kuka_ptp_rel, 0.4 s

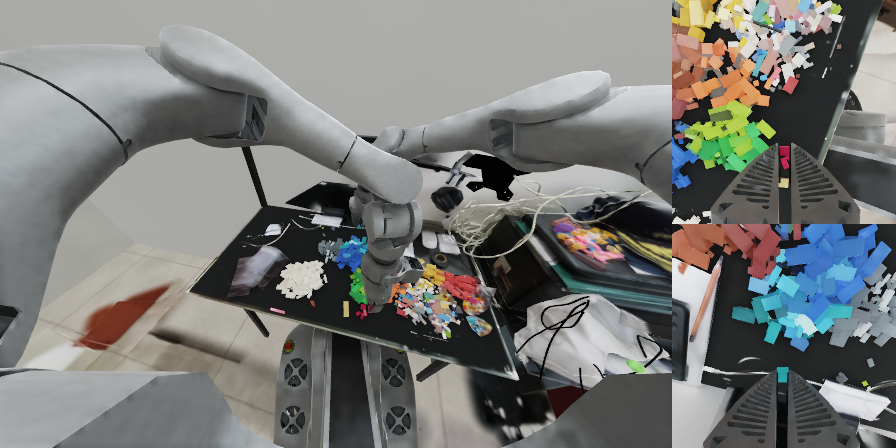R joints 26 -19 -120 -68 -28 35 43, 494 -67 58, 30 3 -95, -12 99 0, 12. L joints -33 0 116 -105 -126 59 27, 144 -73 49, 1 0 -100, -100 -9 -1, 13. Base. Camera -108 25 597, 75 1 -67, 0 -100 -1

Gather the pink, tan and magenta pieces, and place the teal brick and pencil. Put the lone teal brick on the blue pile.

R: PTP_REL {A1 0.74, A2 -2.72, A3 0.41, A4 -8.30, A5 3.45, A6 -6.92, A7 5.66}
R: GRIP(8.7)
L: PTP_REL {A1 -0.37, A2 7.99, A3 -0.21, A4 -11.21, A5 27.07, A6 4.92, A7 -19.83}
L: GRIP(8.8)
